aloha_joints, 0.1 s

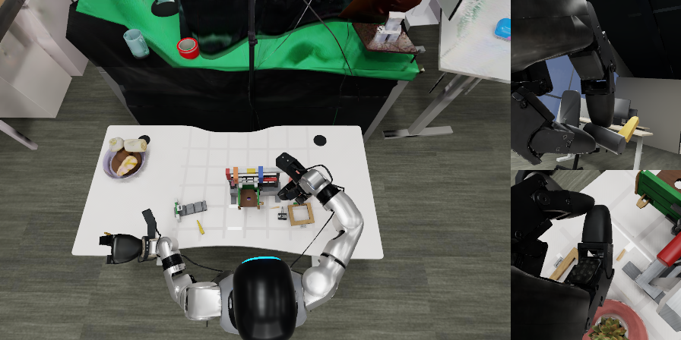R joints -78 -52 69 17 82 79 -4, 301 -95 190, -36 79 -50, 63 -20 -76, 0, tips -7 85 123, 3 94 122, -44 50 62. L joints -8 27 17 14 47 70 52, 196 478 190, 18 81 -56, -18 -54 -82, 12, tips -14 -77 124, -11 -97 122, -52 -47 58. Camera 1 3 1077, 42 -2 -91, -8 -100 -2
[-0.138, 0.463, 0.298, 0.244, 0.826, 1.226, 0.909, 0.12, -0.014, -0.077, 0.124, -0.011, -0.097, 0.122, -0.052, -0.047, 0.058, -1.361, -0.913, 1.208, 0.303, 1.425, 1.375, -0.067, 0.00, -0.007, 0.085, 0.123, 0.003, 0.094, 0.122, -0.044, 0.050, 0.062]

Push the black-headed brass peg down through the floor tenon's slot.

[-0.020, 0.555, 0.222, 0.146, 0.888, 1.181, 0.877, 0.00, -0.014, -0.077, 0.124, -0.011, -0.097, 0.122, -0.052, -0.047, 0.058, -1.392, -0.925, 1.282, 0.306, 1.487, 1.332, -0.083, 0.00, -0.007, 0.085, 0.123, 0.003, 0.094, 0.122, -0.044, 0.050, 0.062]
